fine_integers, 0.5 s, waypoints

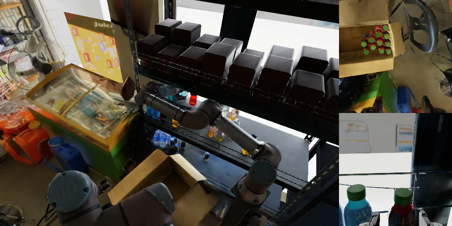R 753 -524 245, 17 -93 -34, -98 -18 0, 59. L 313 387 418, 41 -5 -91, 5 100 -3, 57. Camera -67 361 1055, 56 -48 -67, -65 -76 0
75302,-52381,24517,16131,-13483,11327,5853,31325,38728,41835,564,27127,-558,5704

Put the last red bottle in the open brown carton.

75681,-61039,22355,16484,-13666,11367,5813,31324,38736,41837,566,27122,-555,5768
